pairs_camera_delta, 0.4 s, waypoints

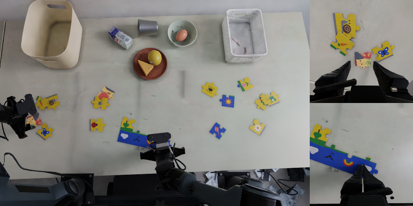R 24 170 801, -6 -18 98, 99 -11 4, 0. L -505 66 804, 0 21 98, 41 89 -19, 67. Camera 834, 0 -21 -98

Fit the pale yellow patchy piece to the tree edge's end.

R: position x=+2 y=+1 z=+4 rotation rx=-0.4 ry=+1.2 rz=+0.1 | L: position x=+3 y=+7 z=+19 rotation rx=-0.3 ry=+0.4 rz=-0.1 grip=-4
